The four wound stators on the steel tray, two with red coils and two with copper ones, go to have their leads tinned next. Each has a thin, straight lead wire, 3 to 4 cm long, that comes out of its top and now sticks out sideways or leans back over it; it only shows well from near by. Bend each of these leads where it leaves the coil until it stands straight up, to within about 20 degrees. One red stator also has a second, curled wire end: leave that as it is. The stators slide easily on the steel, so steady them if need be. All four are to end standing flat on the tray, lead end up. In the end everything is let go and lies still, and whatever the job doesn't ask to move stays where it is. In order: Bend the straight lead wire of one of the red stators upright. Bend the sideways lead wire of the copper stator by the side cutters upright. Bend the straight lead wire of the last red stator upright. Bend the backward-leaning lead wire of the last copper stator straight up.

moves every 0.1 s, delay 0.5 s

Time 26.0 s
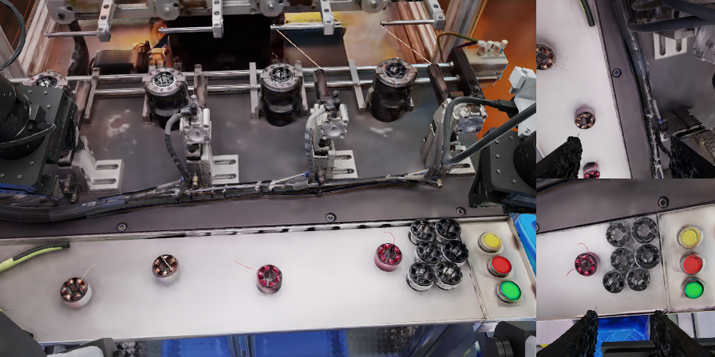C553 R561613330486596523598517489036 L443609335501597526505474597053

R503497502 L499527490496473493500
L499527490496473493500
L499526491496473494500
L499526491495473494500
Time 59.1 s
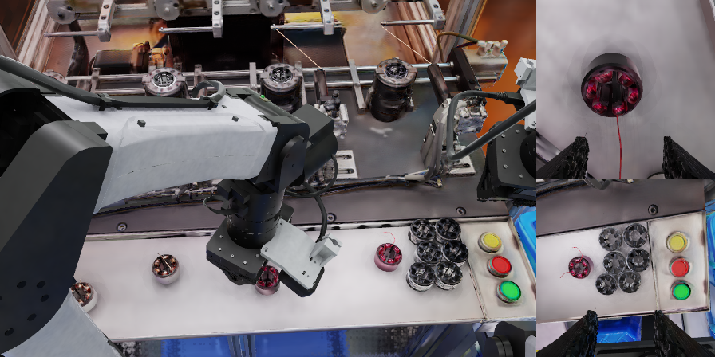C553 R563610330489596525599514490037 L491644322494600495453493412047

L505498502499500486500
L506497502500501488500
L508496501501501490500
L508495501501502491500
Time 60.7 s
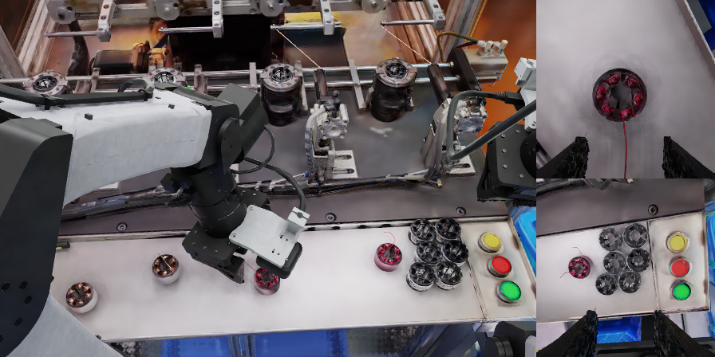C553 R563610330489596525599514490037 L492645323525596485452499412047

L500500500500500500494
hold
hold
hold
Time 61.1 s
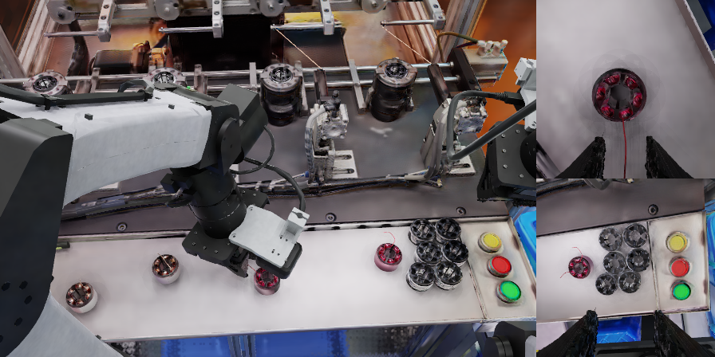C553 R563610330489596525599514490037 L492645323525596485452499412006

L497500501501498504500
L495500502502497508500
L493499502505496515500
L491497503508496520500
L491496504510496524500
L491495504511496525500
L492494504512496526500
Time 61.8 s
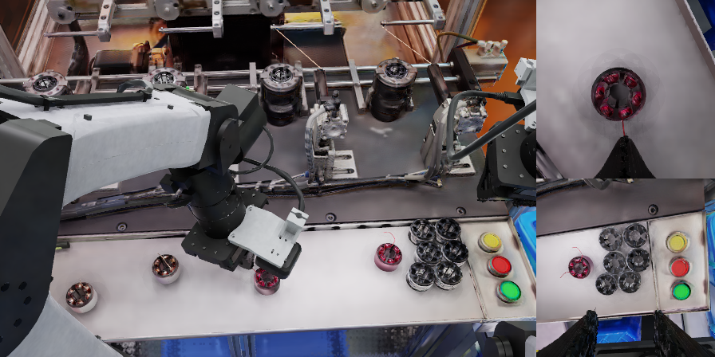C553 R563610330489596525599514490037 L492645323525596485453499412001

L492494503512496527500
L492493504511496527500
L491493504511496527500
L491493504512496527500
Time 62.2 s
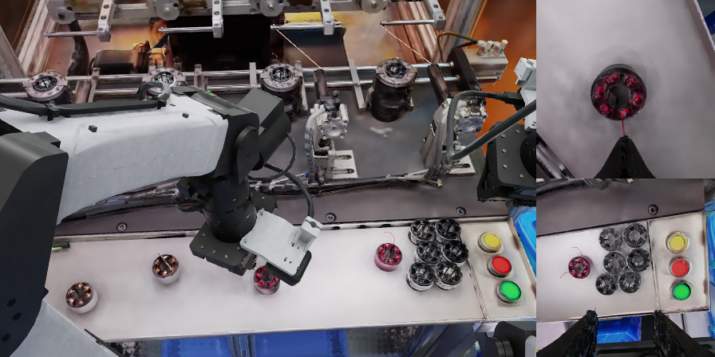C553 R563610330489596525599514490037 L492644323510599493454499411001

L491492503512496527500
L493493503510497523500
L494494503508499519500
L496495503507500516500
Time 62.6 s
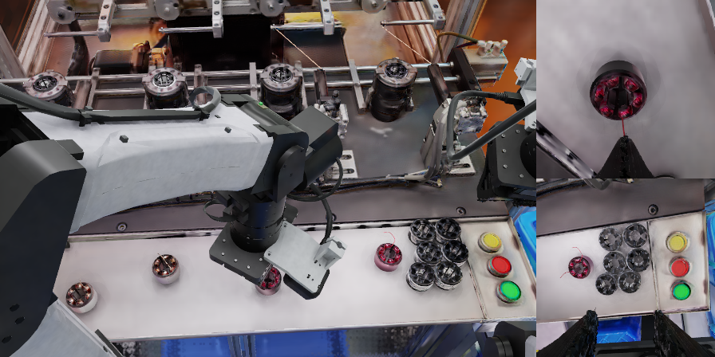C553 R563610330489596525599514490037 L494643322492600502453498412001

L498495503506501515500
L499496502505502513500
L498496503504501510500
L497496503503501508500
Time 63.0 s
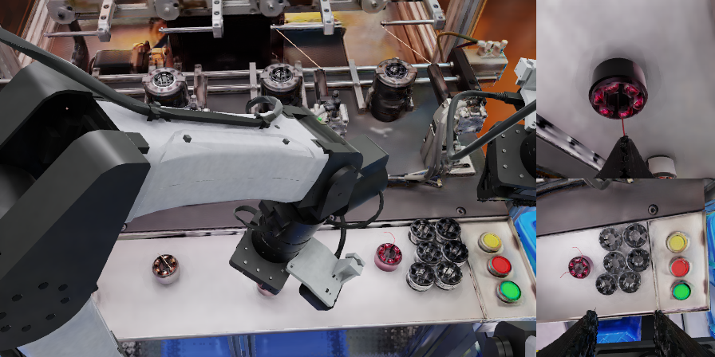C553 R563610330489596525599513490037 L495642322472595511455497411001

L497496503502500507500
L497496503502501507500
L497496503502501507500
L497496503502501507500
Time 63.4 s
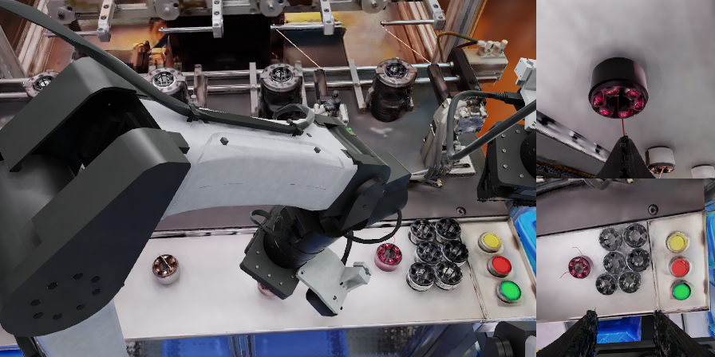C553 R563610330489596525599513490037 L495642321466593514454496411001

L496496503502501506500
L495497502502500505500
L495497501501500503500
L497498500
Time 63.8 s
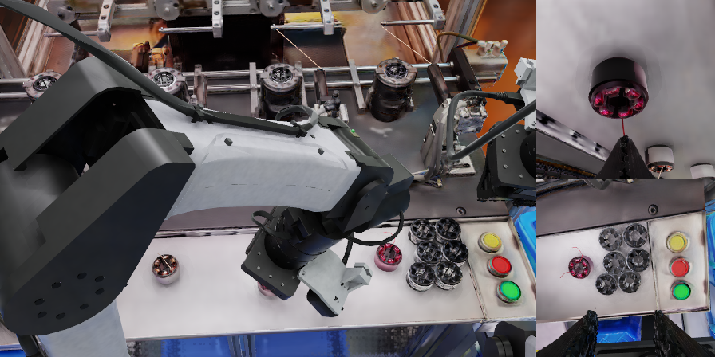C553 R563610330489596525599513490037 L496642321464592514454496411001

hold
hold
hold
hold
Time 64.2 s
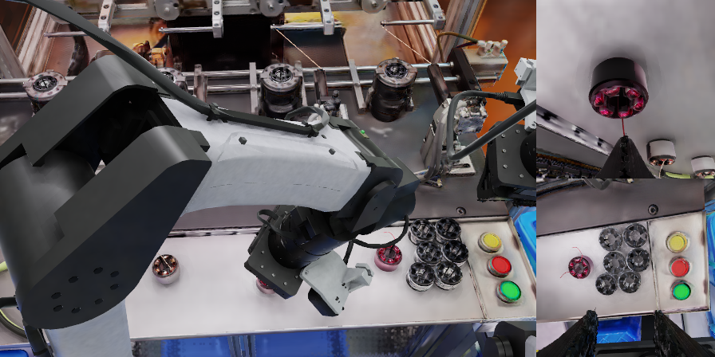C553 R563610330489596525599513490037 L495642322460590516454496411001

hold
L503504501501500499500
L506507501501500498500
L505509500500500499500
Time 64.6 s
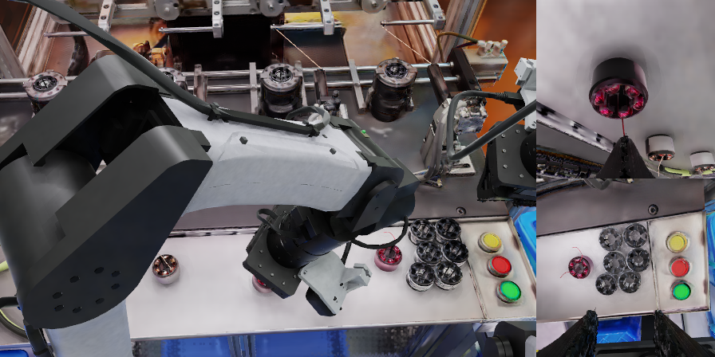C553 R563610330489596525599513490037 L495641322460590516454495411001

L504511499500500500500
L504509499500500499518
L505507500500500498518
L504507500500499497513
L504506500500499497500
L505506500500499497500
L505506500500499497500
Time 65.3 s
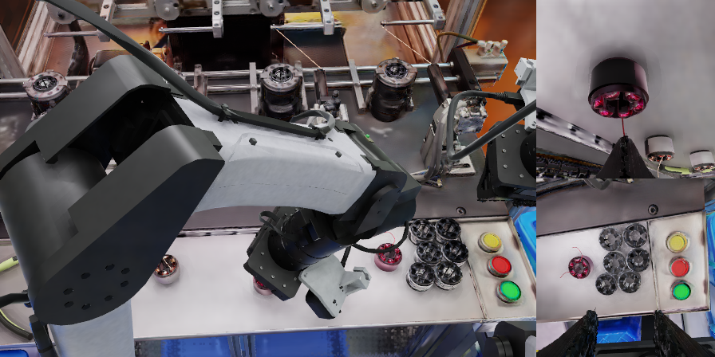C553 R563610330489596525599513490037 L494642322458589516454494412003

L501495501499500497516
L497484502498501497516
L488473507493507495514
L480464511489513491507
L470462515488517488509
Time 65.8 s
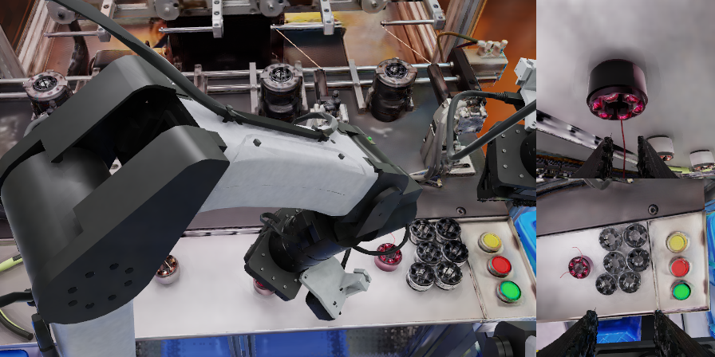C553 R563610330489596525599513490037 L494642322457589516454494412018

L466466514488520488507
L473479506489519492500
L469492501490519492500
L465500498490518491500
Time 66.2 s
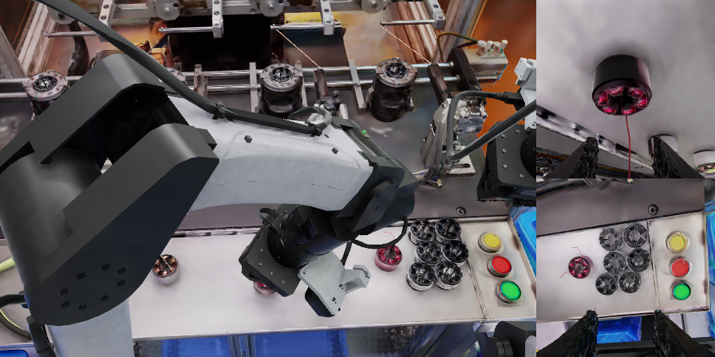C553 R563610330489596525599513490037 L493639324462591515451494413039

L464501499492516489500
L468505501497512487500
L474512499500509486500
L480514498501507488500
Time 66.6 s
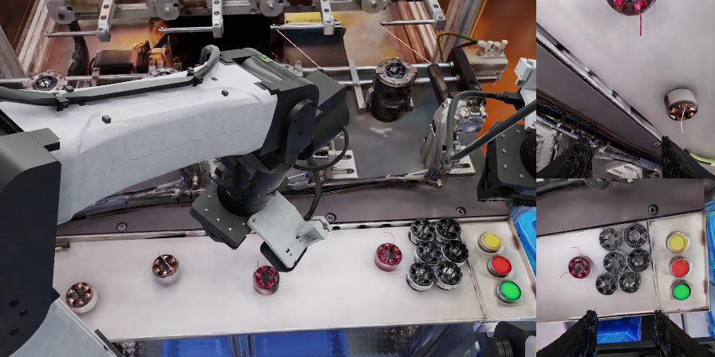C553 R563610330489596525599513490037 L484630331474596514442496419045

L488516499503505491500
L495516501504503493500
L495518500504501494500
L498511502504500495500
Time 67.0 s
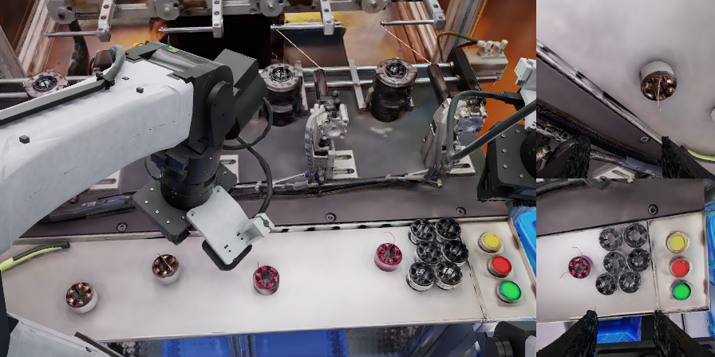C553 R563610330489596525599513490037 L468632330483598507437494423045

L500509503504501496500
L503508502503502496500
L502509500502501496500
L502509498501501497500
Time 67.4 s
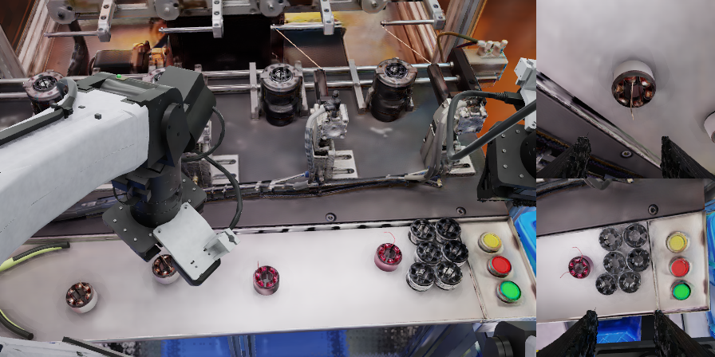C553 R563610330489596525599513490037 L463637328487599506436496423045

L502509499501501497500
L502510498500501497500
L502511497
L502510498
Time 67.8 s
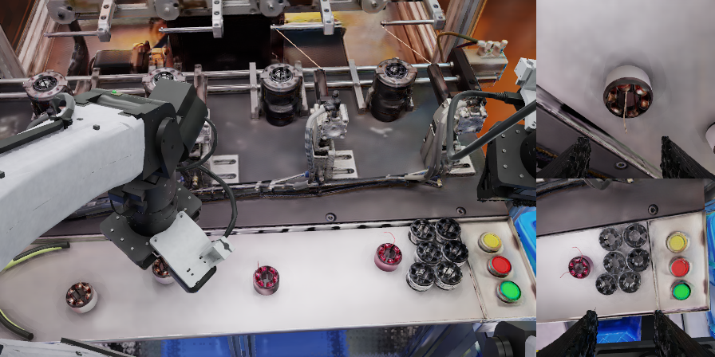C553 R563610330489596525599513490037 L462641327488599506437497423045

L502507499
L502505500501501497500
L502504500501501497500
L502504500
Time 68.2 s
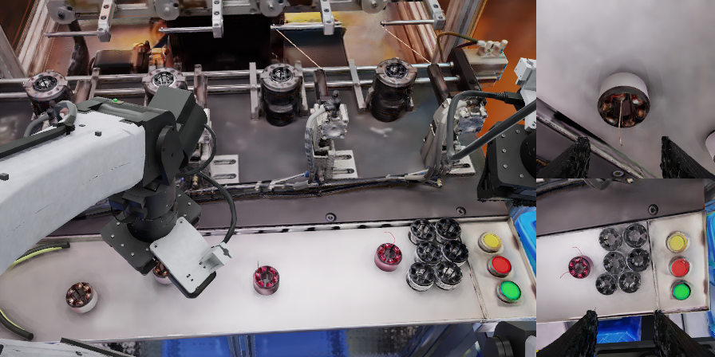C553 R563610330489596525599513490037 L462642326488599505437496423045

L502504500
L502503500
L502501500
hold
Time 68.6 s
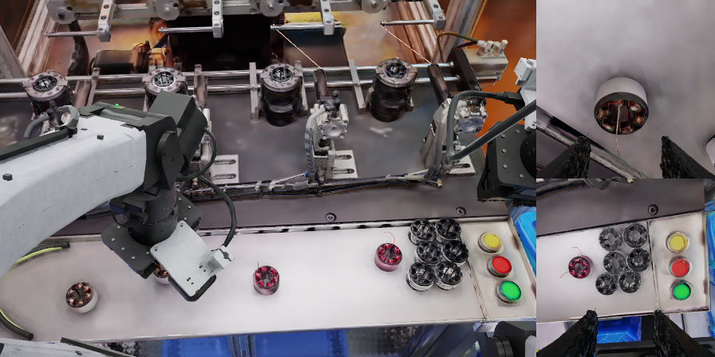C553 R563610330489596525599513490037 L462643326488599505437496423045

hold
hold
hold
hold
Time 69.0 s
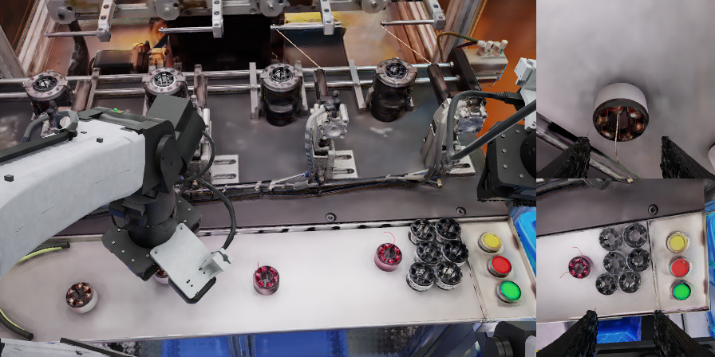C553 R563610330489596525599513490037 L462645326490599505436497423045

hold
hold
hold
L499500500499500501460
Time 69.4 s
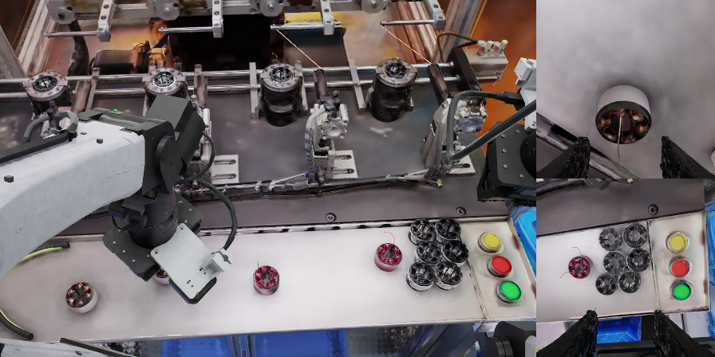C553 R563610330489596525599513490037 L463645326490599506436498423045

L499500500499500501460
L499500500499500500477
hold
hold
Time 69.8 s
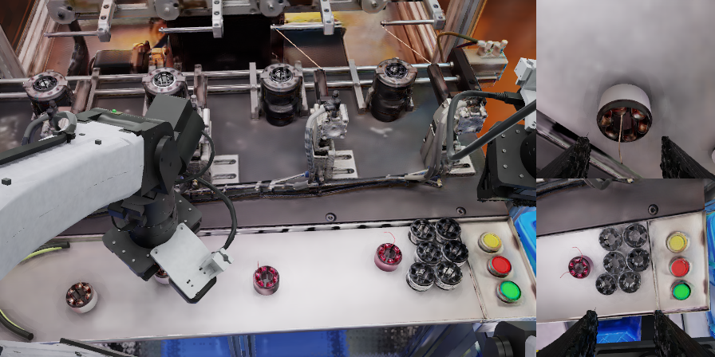C553 R563610330489596525599513490037 L463644326491599506436499423045

hold
hold
L496499501502498504499
L494498502505496508499
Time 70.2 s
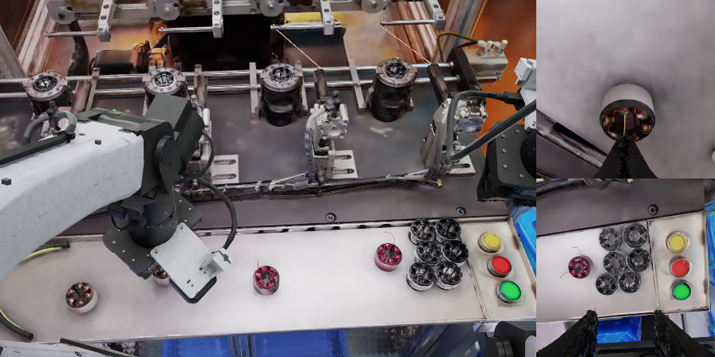C553 R563610330489596525599513490037 L463644326491599506436499423002

L493496502509494512499
L491494502514493517500
L492493501517493518500
L493492502520494519500
L496493503518495515500
L498495503515497511500
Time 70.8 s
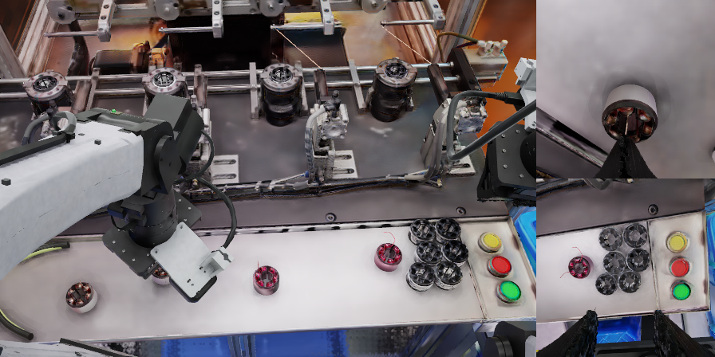C553 R563610330489596525599513490037 L462644326488599508437498422001

L499496503513498508500
L501497501511500507500
L502497501510500506500
L501497502508499503500
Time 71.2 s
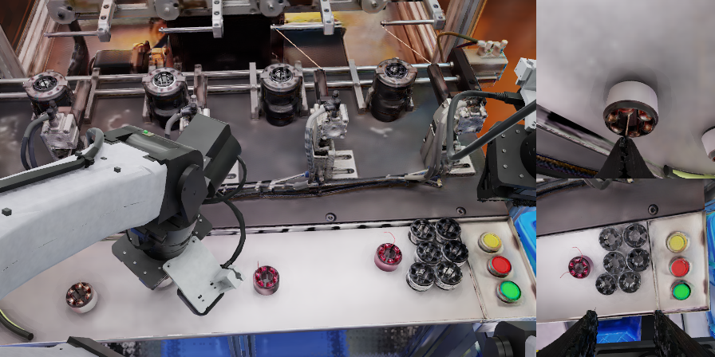C553 R563610330489596525599513490037 L462643325473594518437497423001

L499498503506498502500
L498498503505498501500
L498498503505498501500
L498498502505499501500
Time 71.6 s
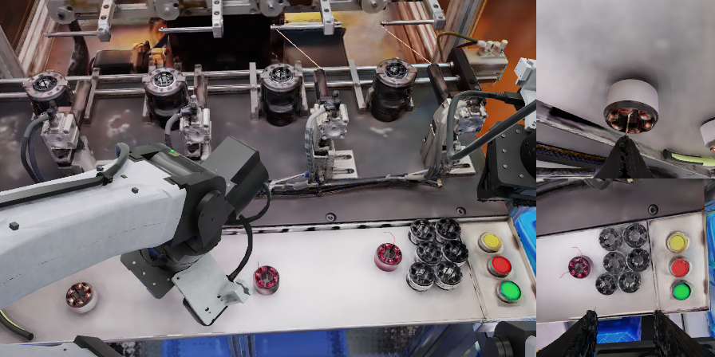C553 R563610330489596525599513490037 L463643324465590527435497424001

L498498502504499501500
L499498503504499501500
L500499503503499501500
L501499502
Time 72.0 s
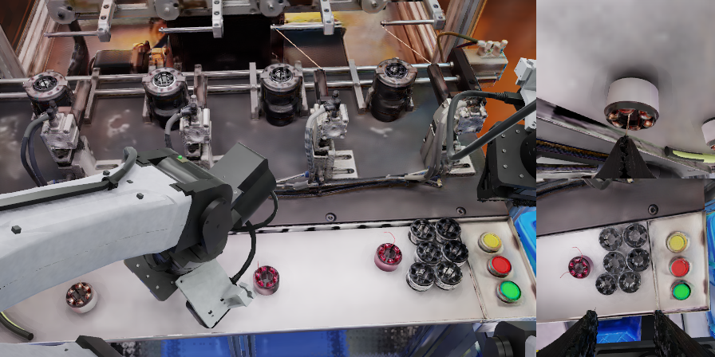C553 R563610330489596525599513490037 L464642324464589528435498424001

L501500502
hold
hold
hold
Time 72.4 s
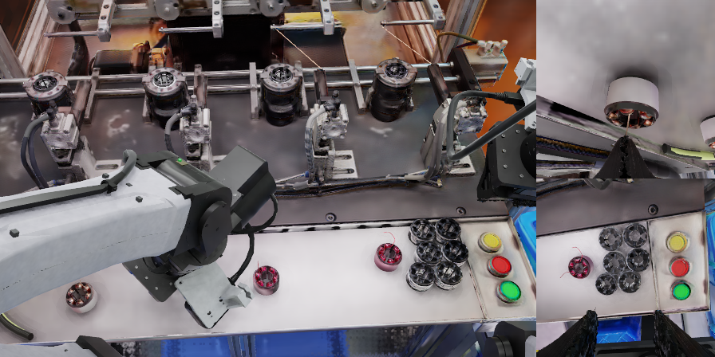C553 R563610330489596525599513490037 L463642324463588530436499423001

hold
hold
L502503503501501499500
L503506507502502498500
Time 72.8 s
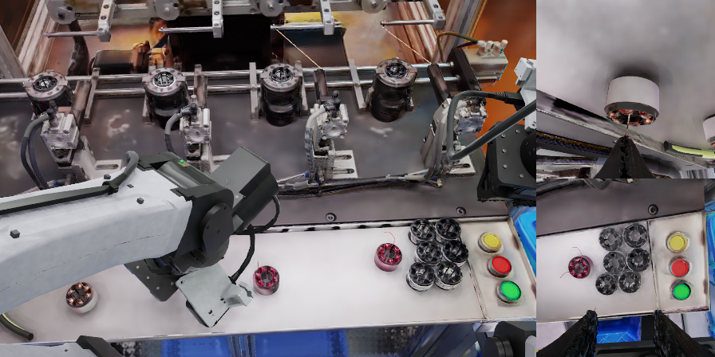C553 R563610330489596525599513490037 L463642325462587531437500423001

L500508504500501499500
L496509500498500501500
L495509497496500501518
L496509495496500501518
L498508495496501500512
L500504497497501499500
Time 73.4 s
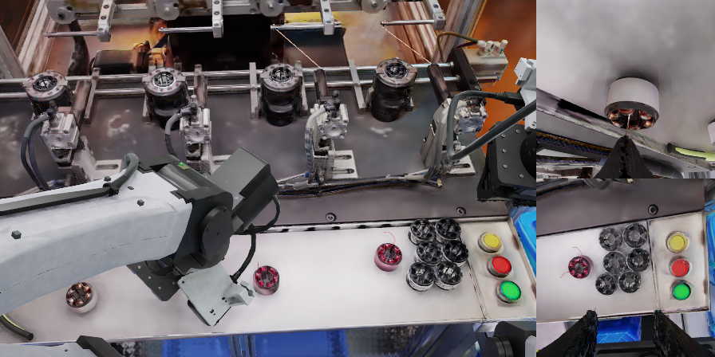C553 R563610330489596525599513490037 L464642326463586534436502423001

L501503498497501499500
L501503498497501499500
L503504494493503496531
L505505491489505494531
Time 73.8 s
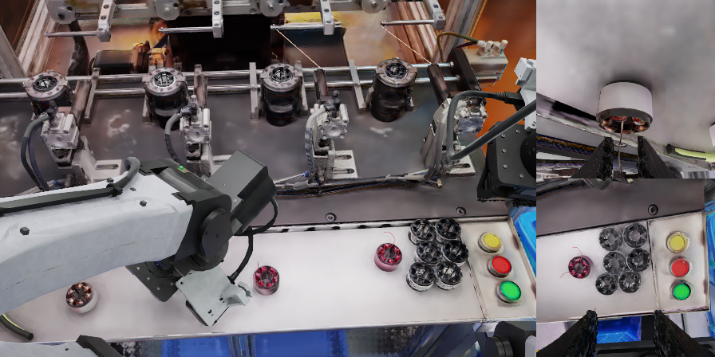C553 R563610330489596525599513490037 L462644326461586533437501422018

L507502490485506490515
L508498489483506487500
L509492492483505484500
L512488495484505482500
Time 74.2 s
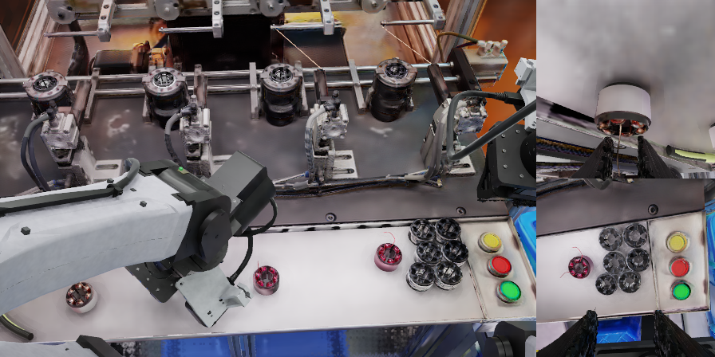C553 R563610330489596525599513490037 L462644326462587532436501423033

L509490498487503484500
L506493499489502486500
L503496499489500488500
L504496498491501492500
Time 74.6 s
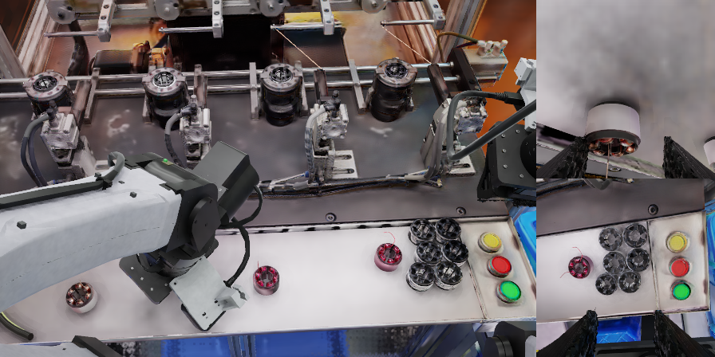C553 R563610330489596525599513490037 L463646324472594520435497424048

L506495498494502494500
L507494497496502496500
L505494497497501497500
L504493497497501498500
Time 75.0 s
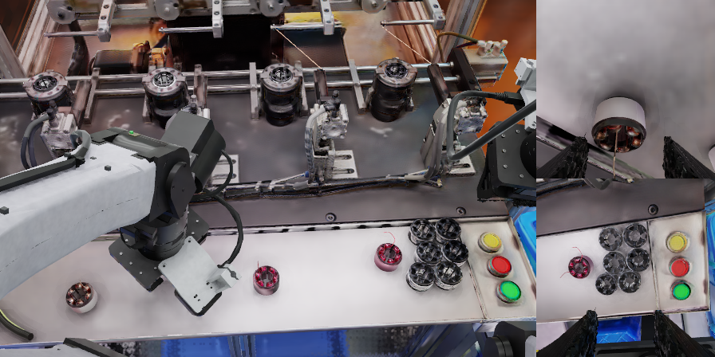C553 R563610330489596525599513490037 L463646325485598511436499423048

L503493497497500498500
L502494498
L501497497
L500499497
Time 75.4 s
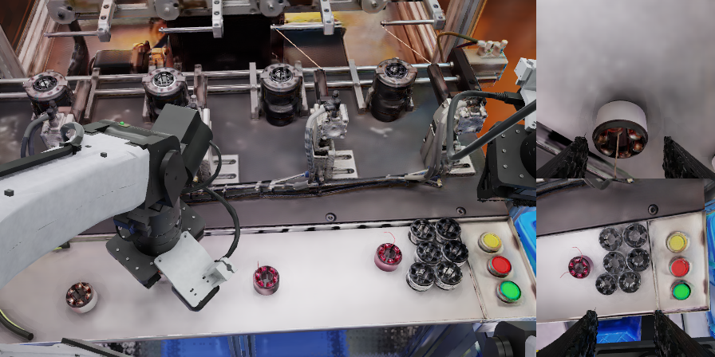C553 R563610330489596525599513490037 L463646325489599508435499424048

hold
hold
hold
hold
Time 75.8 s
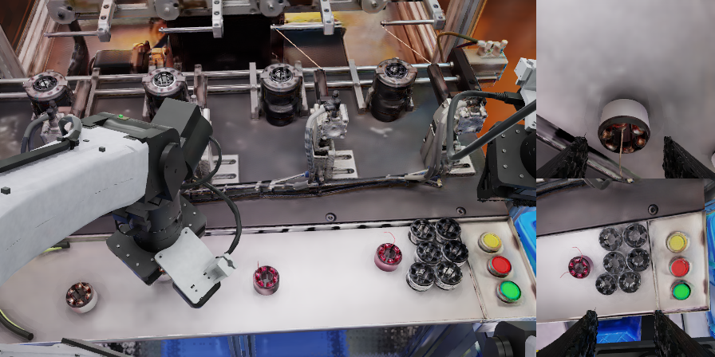C553 R563610330489596525599513490037 L464644325490599507435499424048

hold
hold
hold
L500500503501501500500
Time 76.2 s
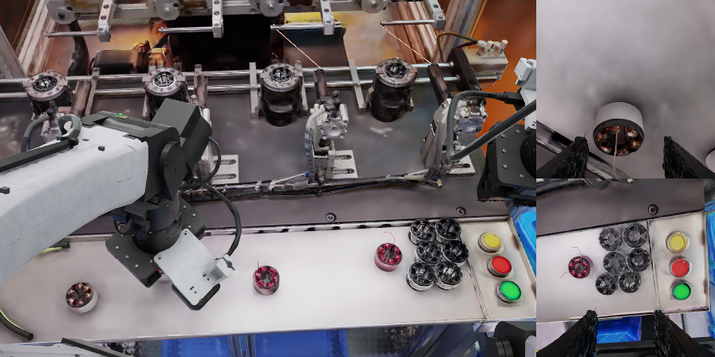C553 R563610330489596525599513490037 L464644324490599505435498424048

L500500505501502500500
L499500508
L498500510
L498501510
L500501508
L501500506
L502500506503502499500
L502500507503501499500
L502500507
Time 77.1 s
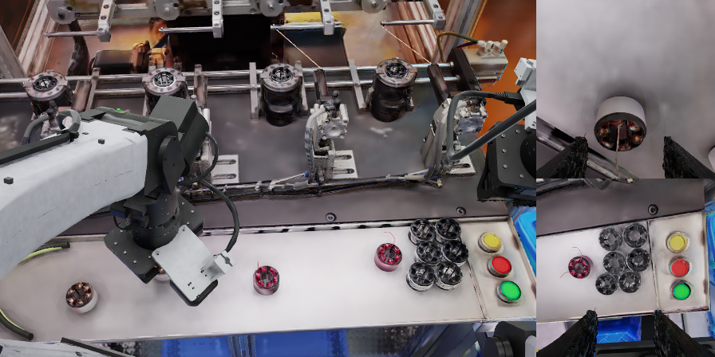C553 R563610330489596525599513490037 L463644325490599504435497424048

L502500506
L502500505
L501500504
L501500502
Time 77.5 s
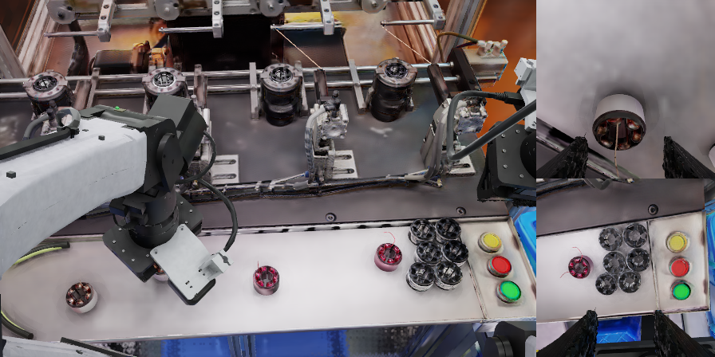C553 R563610330489596525599513490037 L463644325490599504434496425048

hold
hold
hold
hold
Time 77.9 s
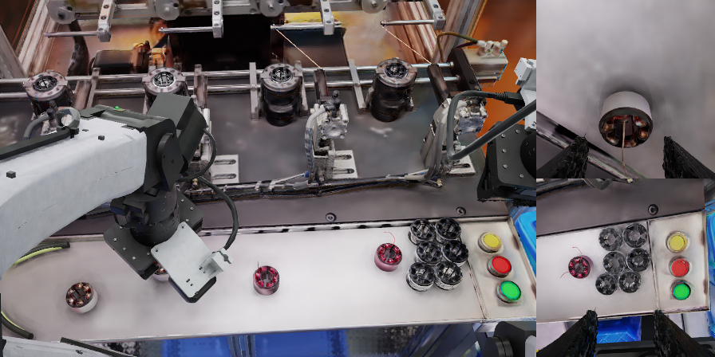C553 R563610330489596525599513490037 L463644327490599506434498425048

L500500499499500500460
L500500499499500500460
L500500499499500501473
L500500499499500501494
hold
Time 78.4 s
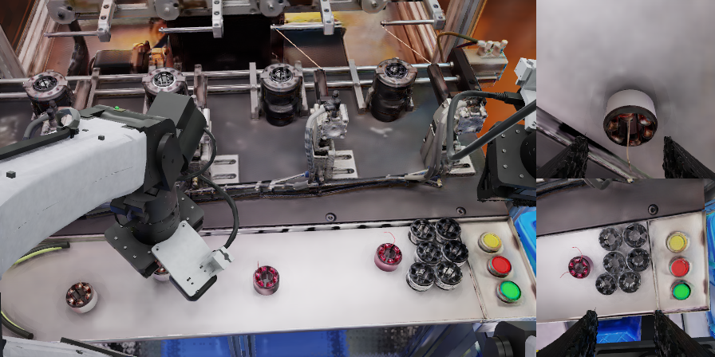C553 R563610330489596525599513490037 L463644327491599507434499425048

hold
hold
L496499500502498503500
L494498502505496506500
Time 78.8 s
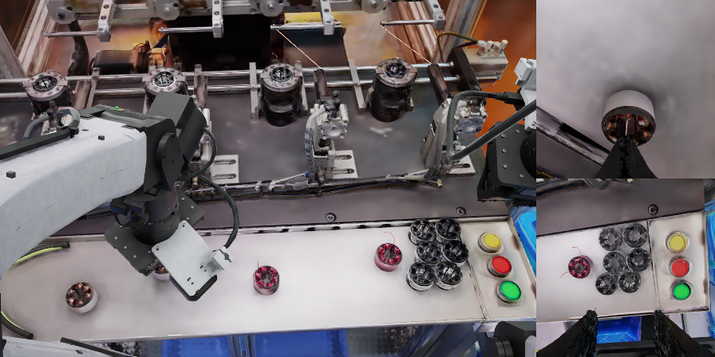C553 R563610330489596525599513490037 L463644327491599507434499425002

L492496503510495511500
L491494503514494515500
L492493502518494517500
L491494500520494518500
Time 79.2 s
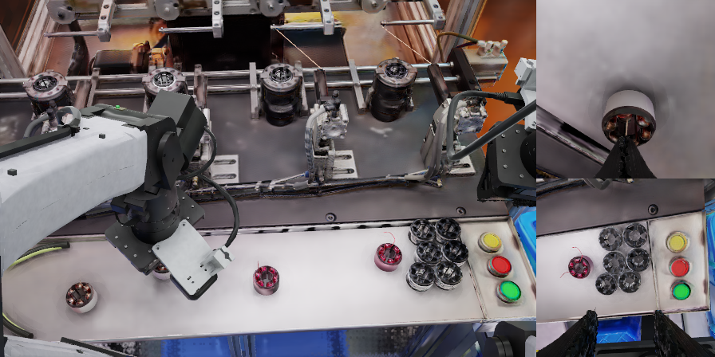C553 R563610330489596525599513490037 L463644327491599506434499425002

L491495500520494518500
L491495501521494518500
L492496501518496515500
L493498500515498512500
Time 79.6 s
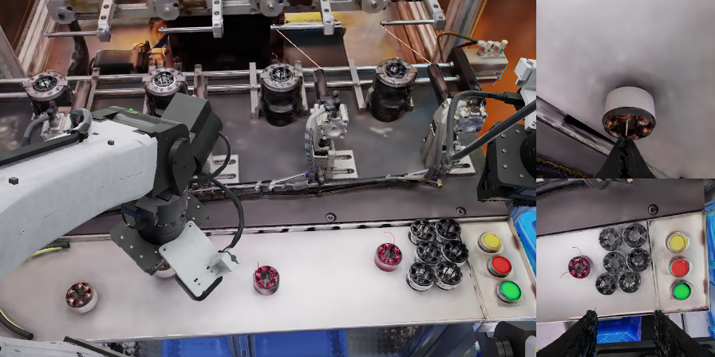C553 R563610330489596525599513490037 L464643328481597514435498424002

L494500500512499510500
L496501499510500509500
L496502499508500508500
L493502500506499506500
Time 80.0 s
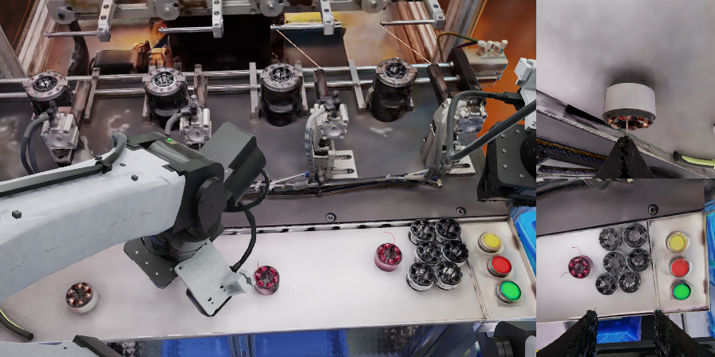C553 R563610330489596525599513490037 L465642327466590528434499425002

L491501500505499505500
L491501500504499504500
L491502500504499504500
L492502499504499504500
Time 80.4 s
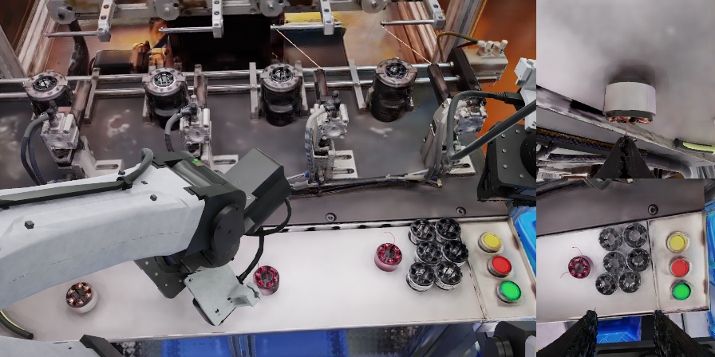C553 R563610330489596525599513490037 L466641326461585535433500426002

L493501500503499503500
L497499501503500502500
L499499501
hold
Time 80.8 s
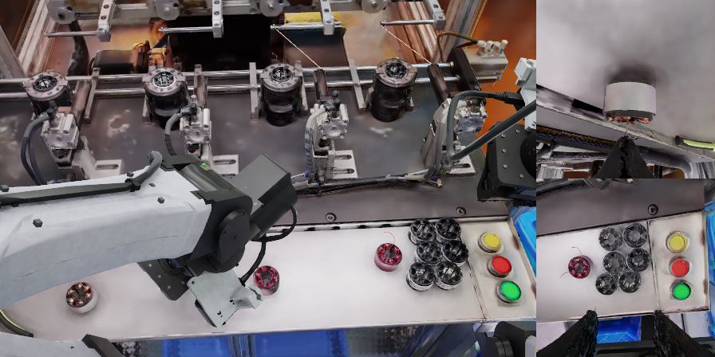C553 R563610330489596525599513490037 L466642326460584536433500425002

hold
hold
hold
L503502504501501498500
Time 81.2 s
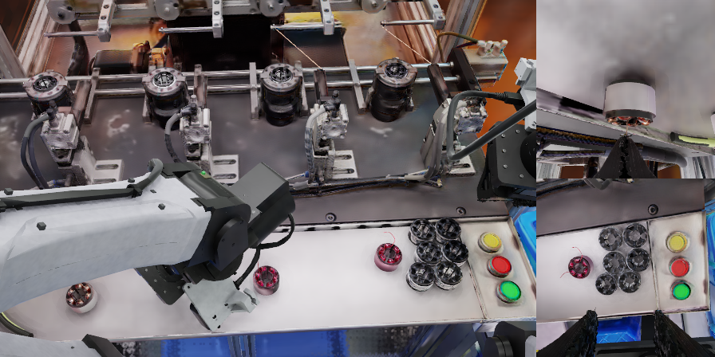C553 R563610330489596525599513490037 L464642326457582537434499425002

L505505507502501497500
L501507505501501498500
L496509501498500500500
L496507499497500501518
L496507497496500500518
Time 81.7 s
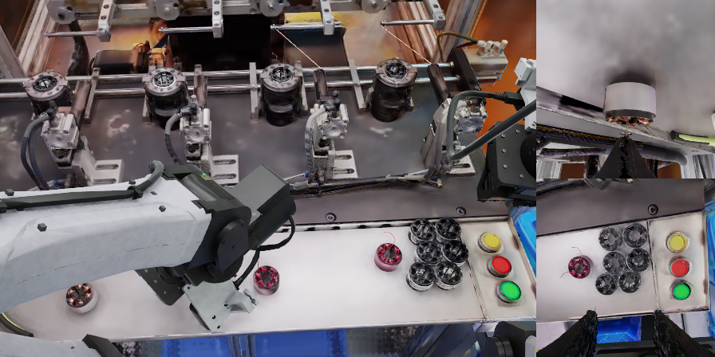C553 R563610330489596525599513490037 L464642326457581538434500425002

L498507496496500500512
L499506497496500500500
L500505498497500500500
L500505498496501500500
